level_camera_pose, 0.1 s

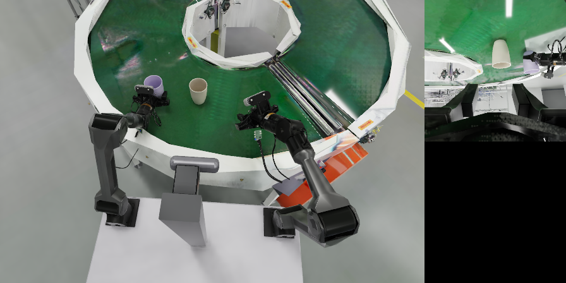R 133 735 492, -43 62 66, -86 -5 -51, 44. L -248 939 739, 14 33 94, -99 1 14, 72. Camera 987, 1 89 46, 100 -1 0
R533684373457562566414495449044 L438735435514533594401501514072

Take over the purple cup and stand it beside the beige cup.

R535686376461564566414499450045 L439733435515531594401500516031
